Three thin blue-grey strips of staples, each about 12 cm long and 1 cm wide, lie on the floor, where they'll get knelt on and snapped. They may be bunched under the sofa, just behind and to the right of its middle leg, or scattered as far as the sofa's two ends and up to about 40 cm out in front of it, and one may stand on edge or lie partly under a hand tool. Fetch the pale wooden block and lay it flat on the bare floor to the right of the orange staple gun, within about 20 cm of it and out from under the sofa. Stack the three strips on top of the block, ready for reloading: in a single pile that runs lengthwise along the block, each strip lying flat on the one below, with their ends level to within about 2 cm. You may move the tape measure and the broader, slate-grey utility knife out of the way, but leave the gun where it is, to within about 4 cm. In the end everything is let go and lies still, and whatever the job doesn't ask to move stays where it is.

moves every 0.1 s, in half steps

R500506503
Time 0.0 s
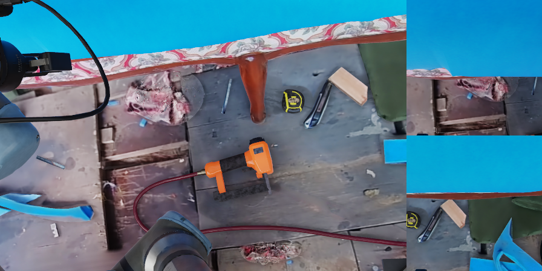C566 R583650349497588547600500506087 L403645344499587549600499504087

R498526513497496500500
R496554528494492503500
R496586539491486505500
R501614545490484507500
R507638546490480507500
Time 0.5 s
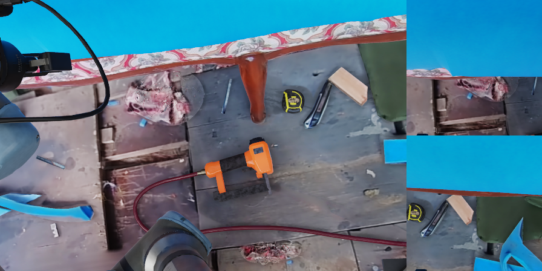C566 R582667357490591541599504515087 L403645344499587549600499504087

R517658542493478510500
R527670529494474514500
R535678511496474517500
R540680493499474517500
R541674471505476520500
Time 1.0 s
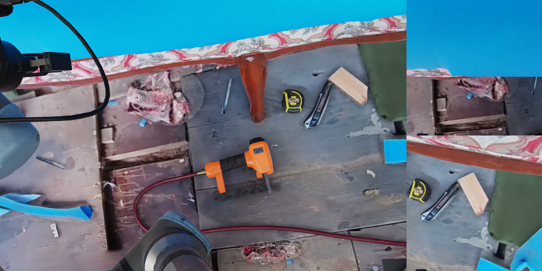C566 R589706361472589535593516534087 L403645344499587549600499504087

R540664449509476522500
R534646431515478522500
R526624419518480519500
R516600412520482519500
R505578411522486518500
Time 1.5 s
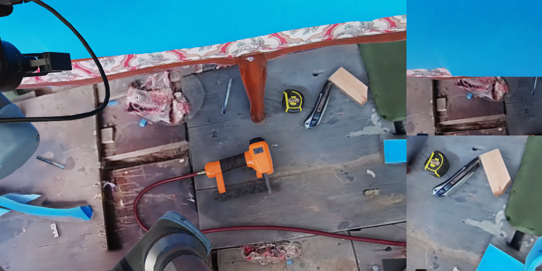C566 R595736344452578540582524552087 L403645344499587549600499504087

R496556414522488515500
R492538423522492512500
R491522437519494509500
R492514453515496508500
R494506473508498503500
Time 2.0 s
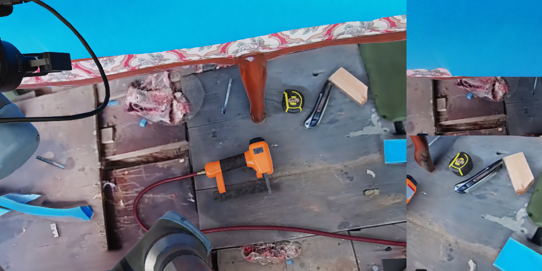C566 R594743329443567548577522560087 L403645344499587549600499504087

R496502487
hold
hold
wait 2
R502508511499498499500
R505526547495494491500
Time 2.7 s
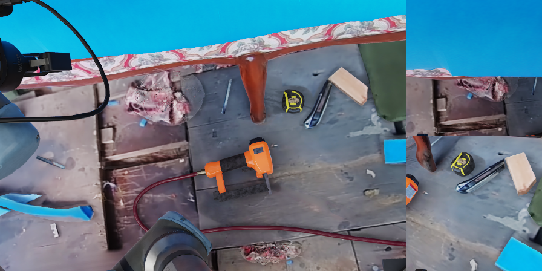C566 R593744329443568547577522560087 L403645344499587549600499504087

R507554597491490484500
R498582649490486474500
R478608686490486468500
R446626710494486464500
R413638716497488465500
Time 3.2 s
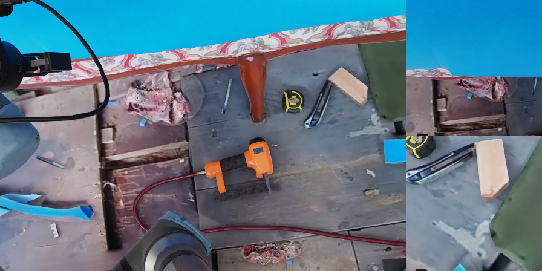C566 R588766367456582537574509567087 L403645344499587549600499504087

R383640706504490466500
R362634678508492471500
R361620641511494476500
R380596600509496483500
R420560558507500490500
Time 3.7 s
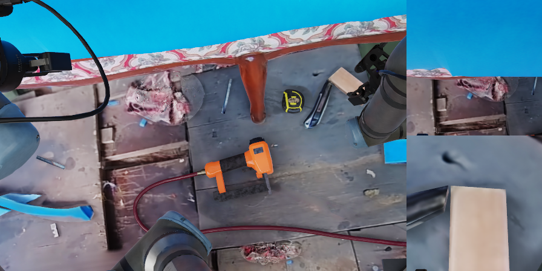C566 R560793402471587541570490571087 L403645344499587549600499504087

R464526523
R491506505
hold
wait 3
R501510501
R503528503500504500500
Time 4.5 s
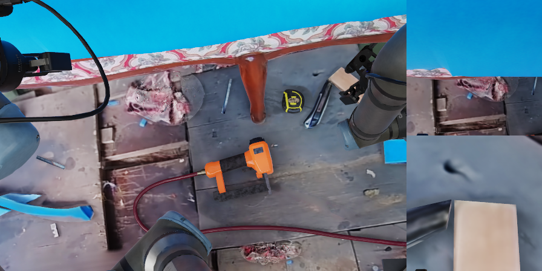C566 R557796404472586542570489570087 L403645344499587549600499504087

R501534504
R501522501
R499506501
hold
hold
hold
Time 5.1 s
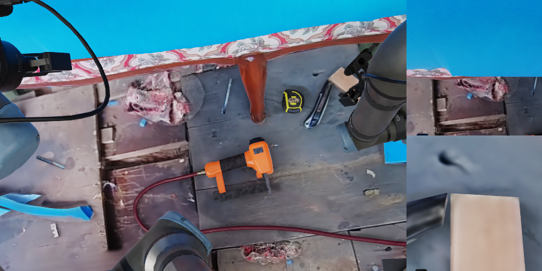C566 R557800404473586542571489569087 L403645344499587549600499504087

R499500499500500500460
R499500499500500500460
R500500500500500500460
R500500500500500500460
R500500500500500500460
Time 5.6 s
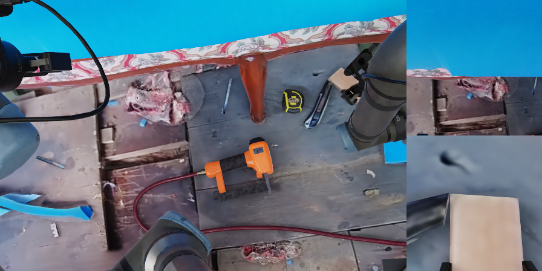C566 R557799404473586542571489569054 L403645344499587549600499504087

R501496499500500500460
R501496499500500500460
R501494499
R501484501
R501468501
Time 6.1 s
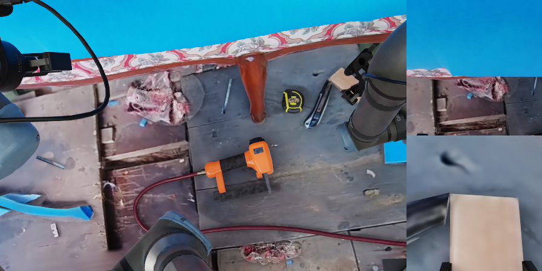C566 R557798404473587542571489569054 L403645344499587549600499504087

R480444472501512501490
R461430443503522503490
R445422423504530504490
R448422426506528503490
R445422426504528502490
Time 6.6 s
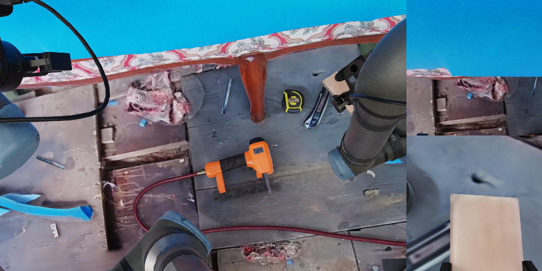C566 R548782390480585548583489555054 L403645344499587549600499504087

R447422424503528503490
R465450453503520503490
R487478482501508501490
hold
hold
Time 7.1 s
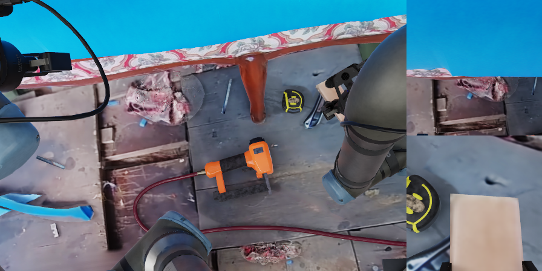C566 R543775382484585551588489546054 L403645344499587549600499504087

hold
hold
R484512488499500501490
R445550452496502504490
R403594404488502505490
R387622365484502506490
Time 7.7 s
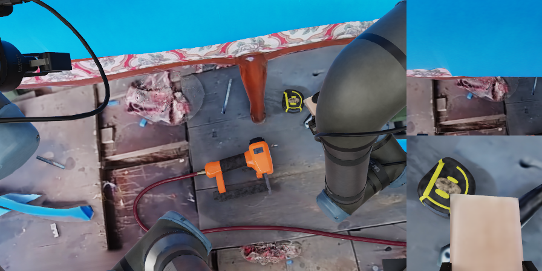C566 R531785372482586548589494545054 L403645344499587549600499504087

R399620351484502504490
R428600363487504504490
R461562405493502501490
R486528456
R500506489
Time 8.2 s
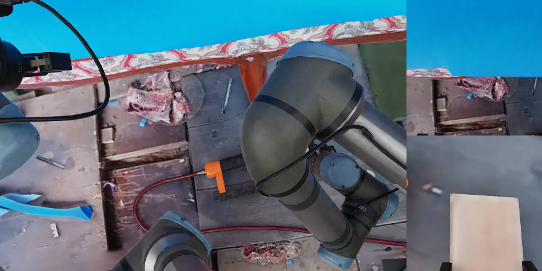C566 R518801349480589542590499544054 L403645344499587549600499504087

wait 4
R501504499
R501506499
R500506500
R500506500
R500506500
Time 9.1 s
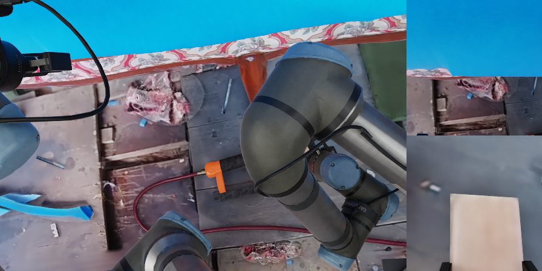C566 R518802349481589542590499544054 L403645344499587549600499504087

R500506500500502500490
R500504500
R500506500
R500506500
R499506501
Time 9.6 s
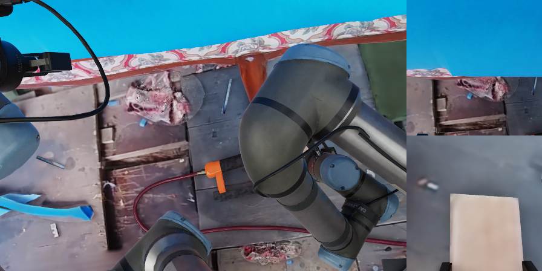C566 R519803349481589542590499544054 L403645344499587549600499504087

R500506500
R500506500
R500506500
R499506501
R500508500
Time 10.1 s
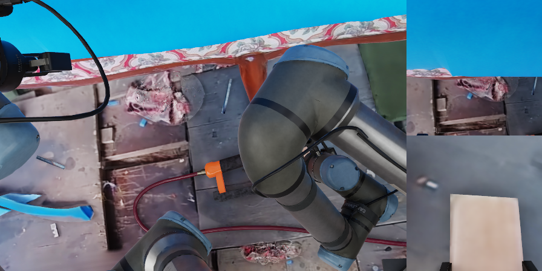C566 R518804349481589542590499544054 L403645344499587549600499504087

R500500500
R500500500
R500498500
hold
hold
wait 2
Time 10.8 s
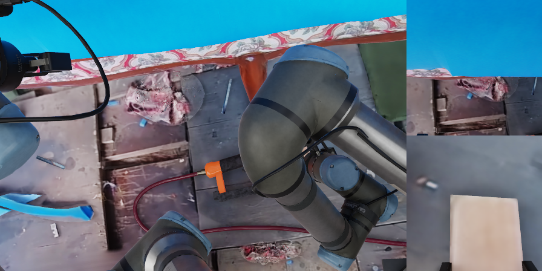C566 R519804349481589542590499544054 L403645344499587549600499504087

R500500500500500500518
R500500500500500500518
R500500500500500500518
R500498500500500500514
hold
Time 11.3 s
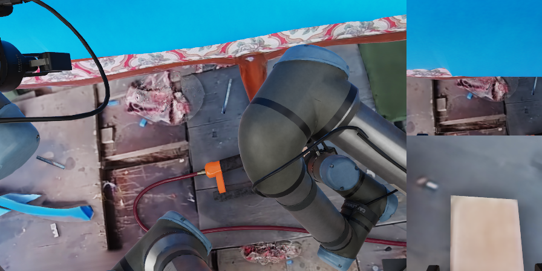C566 R518804349481589542590499544072 L403645344499587549600499504087

hold
R491472522
R478442544
R516418535497496503460
R565418505494492503460
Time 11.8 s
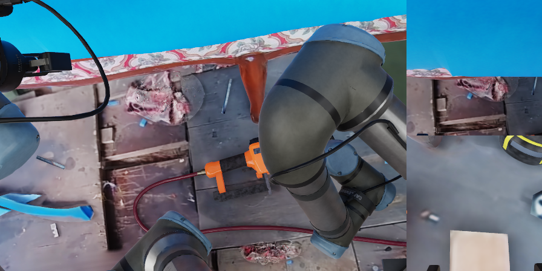C566 R519794354480589541589499545063 L403645344499587549600499504087

R604420483490490501460
R600418484490490501469
R600418484490490504484
R600418484490490504491
R600418484490490504500
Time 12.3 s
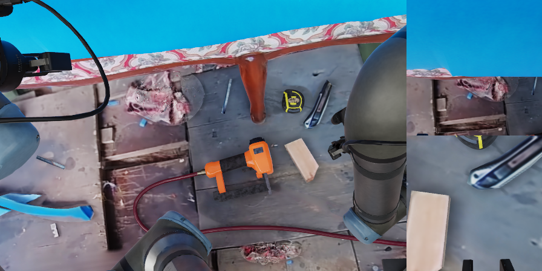C566 R543775351476592531585505552023 L403645344499587549600499504087

R598418486491490502500
R601418486491490502500
R601416486491490502500
R601416486491490502500
R598416486491490502500
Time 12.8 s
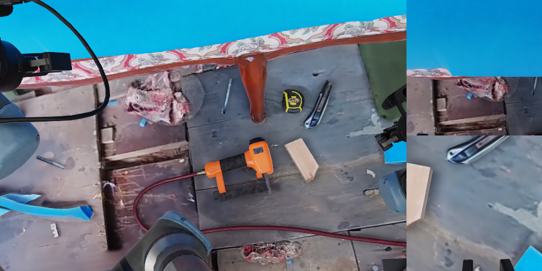C566 R567756347472593522581511558023 L403645344499587549600499504087

R561448493496494501500
R526478498
hold
hold
hold
R507502505
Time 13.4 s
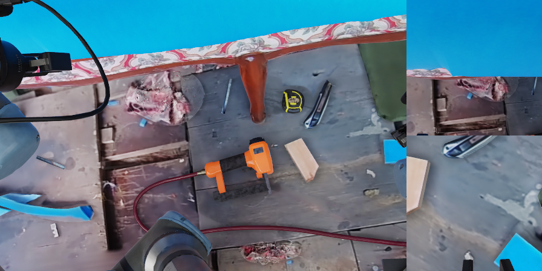C566 R572752346471594520580512559023 L403645344499587549600499504087

R530506518499500496500
R565510538500502492500
R607518554502504487500
R646524558502504485500
R685534556501504483500
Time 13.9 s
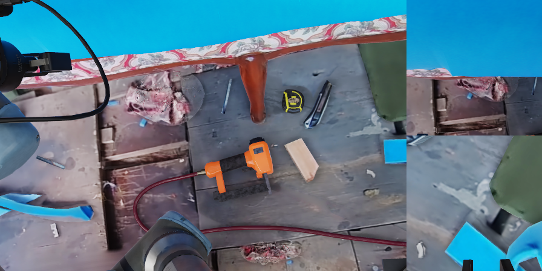C566 R594755356479595521581505558023 L403645344499587549600499504087

R719540543498504480500
R750550520495504480500
R772558489492502480500
R787566451489502483500
R788572411488502484500
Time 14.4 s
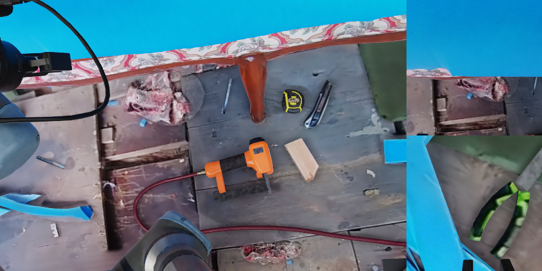C566 R654768355495598517583495556023 L403645344499587549600499504087

R780576376486502488500
R761578344485502492500
R731576323485502495500
R695574313486500497500
R659568318487500498500
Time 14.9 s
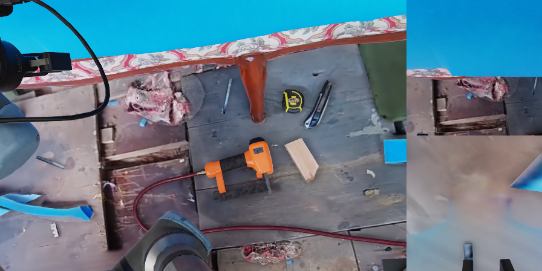C566 R709785317500600505583497556023 L403645344499587549600499504087

R620556341489500500500
R583542375491500502500
R547526421
R520512465
R505504490
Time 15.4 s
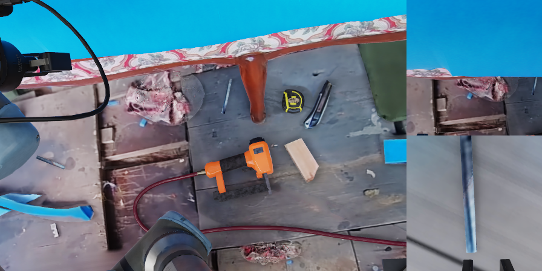C566 R723793296499600501583500556023 L403645344499587549600499504087

hold
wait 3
R479520525
R435552565503496497500
R413564580504494499500
R440540550503494500500
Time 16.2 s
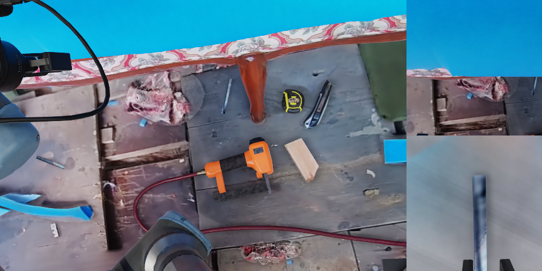C566 R713801305500600502581498558023 L403645344499587549600499504087

R481512515
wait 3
R499502501
R499504501
R499506501
R500506500
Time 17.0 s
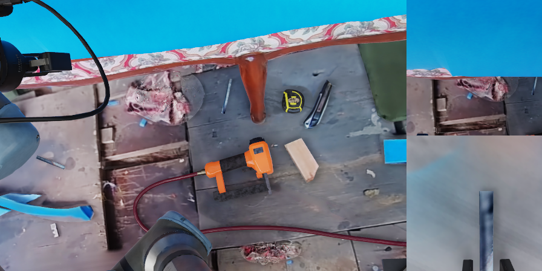C566 R712802306500600502581499558023 L403645344499587549600499504087

R500506500
R501504501
R501504501
R501504501
R500506500
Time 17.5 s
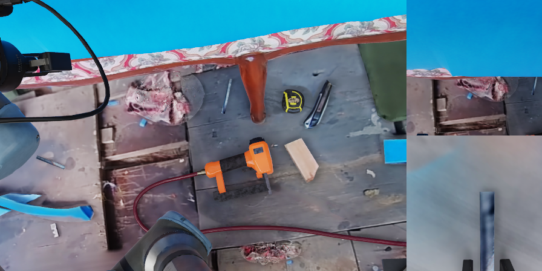C566 R712803306500600502581499558023 L403645344499587549600499504087

R501506501
R501506501
R501506501
R500504500
R501504501
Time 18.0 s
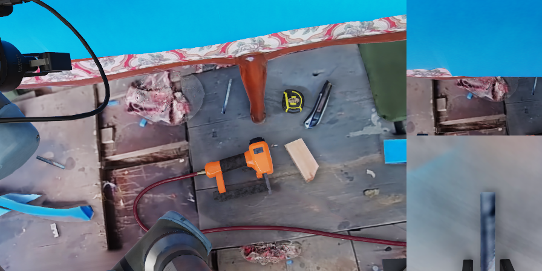C566 R712805306500600502581499558023 L403645344499587549600499504087

R501504501
R501506501
R500506500
R500500500
R500500500
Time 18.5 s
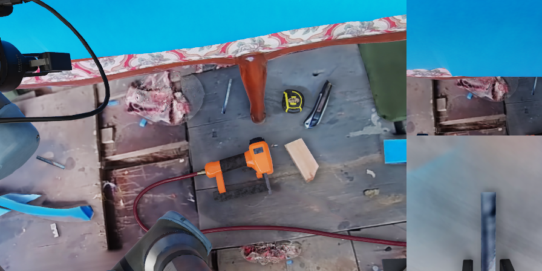C566 R712805306500600502581499558023 L403645344499587549600499504087

hold
R499496499
R500494500
R500494500
hold
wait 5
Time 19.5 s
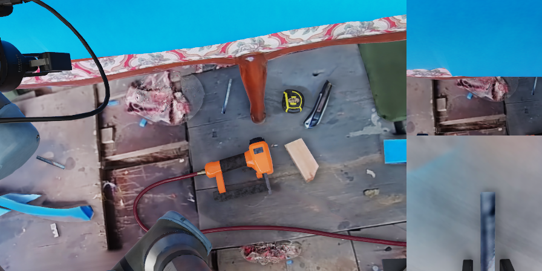C566 R712804306500600502581499558023 L403645344499587549600499504087

hold
R500500500500500500477
R500500500500500500477
R500500500500500500478
R500500500500500500492
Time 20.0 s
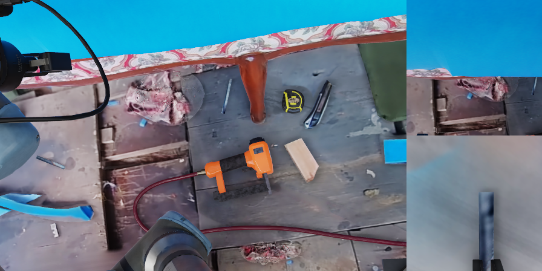C566 R712804306500600502581499558009 L403645344499587549600499504087

R500486500500500500492
R500470500500500500492
R464444508499488496492
R429430517496478490492
R403420524495468486492
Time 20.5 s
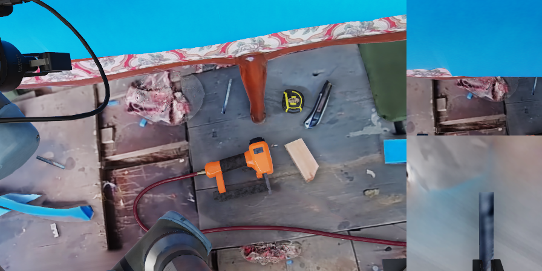C566 R703794308504600501576497565009 L403645344499587549600499504087

R403420524496470484492
R403420524496468484492
R403418524496470484492
R403418524495468486492
R403418524495470486492
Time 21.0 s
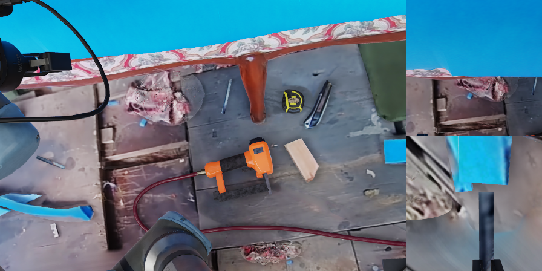C566 R681775313516599500556491582009 L403645344499587549600499504087

R406420524496470484492
R403420524496470484492
R440450515498480491492
R476480506500492497492
hold
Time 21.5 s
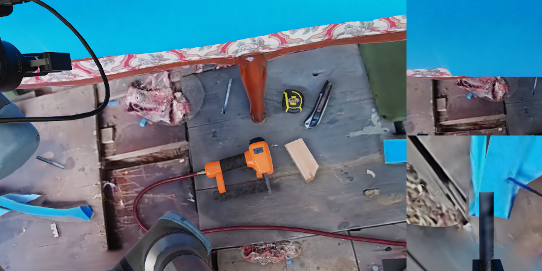C566 R667763317523597502542488590009 L403645344499587549600499504087

hold
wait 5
R494502508499496501492
R480506529499486501492
R456514562496470501492
R430520592494452503492
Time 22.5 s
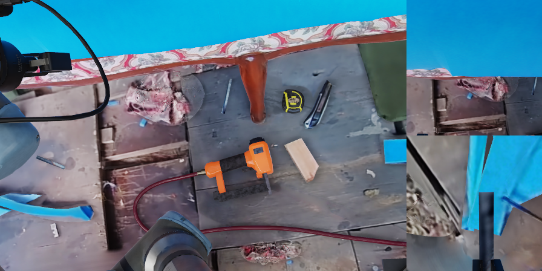C566 R661765324522598503531491595009 L403645344499587549600499504087

R400528616493438504492
R373534628494426505492
R343540634493416504492
R315544630491406505492
R290548620490400504492
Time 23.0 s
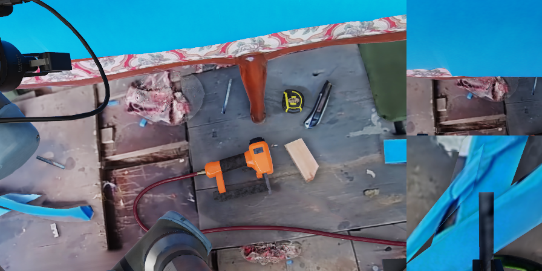C566 R627774352514599508468497595009 L403645344499587549600499504087

R267552601490396504492
R252554576490394501492
R246554549490392501492
R247552521490392501492
R254552493491396502492
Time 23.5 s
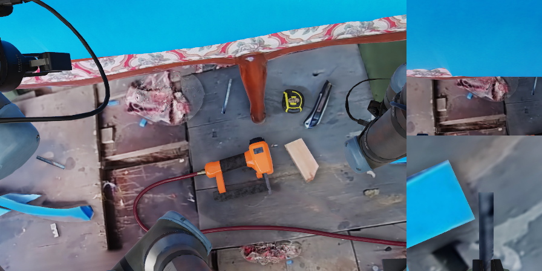C566 R570786365505600508407502537009 L403645344499587549600499504087

R268550469491402502492
R290548452493410501492
R317542440493418498492
R347538437494428500492
R378530441494442500492
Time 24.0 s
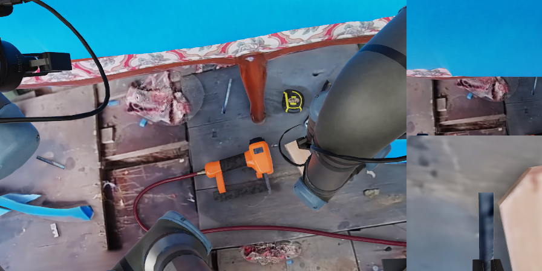C566 R527796353501600504404502471009 L403645344499587549600499504087

R413522453497458500492
R446512468499474499492
R477506486500488500492
R494502497
hold
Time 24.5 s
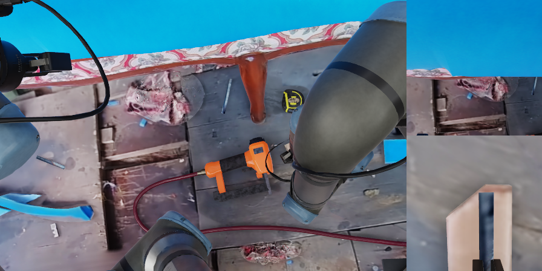C566 R518798348500600503410502456009 L403645344499587549600499504087

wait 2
R499504501
R499512501500498500492
R497516503
R499510501
hold
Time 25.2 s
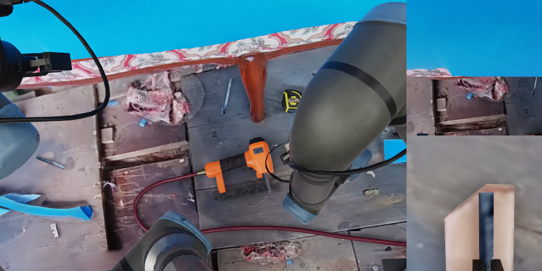C566 R518801348501600503410502456009 L403645344499587549600499504087

hold
hold
hold
R500500500500500500514
R500500500500500500512
R500498500500500500512
